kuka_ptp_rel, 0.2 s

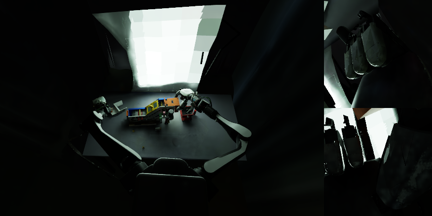R joints -8 -66 70 -46 -11 8, 515 -38 193, -14 73 -67, -98 -18 1, 88, tips 26 128 75, 26 14 83, 27 73 8, 43 70 -3, 56 69 -17. L joints 69 -46 81 -75 -29 66, 473 500 94, 38 -41 -83, 73 68 0, 35, tips 26 -99 81, 27 -38 83, 22 -72 16, 38 -71 6, 54 -70 -5. Camera -198 31 1221, 54 4 -84, 9 -100 2

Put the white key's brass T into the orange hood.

R: PTP_REL {A1 6.78, A2 2.36, A3 -6.14, A4 2.14, A5 -7.52, A6 -6.36}
R: GRIP(93.3)
R: SET_thumb({thumb_x -0.2, thumb_y 0.9, thumb_z -0.1})
R: SET_index({index_x -0.3, index_y -0.9, index_z 0.0})
L: GRIP(39.8)
